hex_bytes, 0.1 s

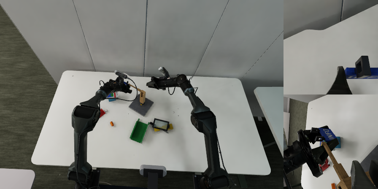R 71 875 617, -81 53 24, 56 82 10, 16. L -88 924 647, 38 69 62, 85 1 -53, 55. Camera 1042, 2 85 53, 100 -3 0

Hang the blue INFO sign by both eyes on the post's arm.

800800800800800800D8D800800800800800800DAE
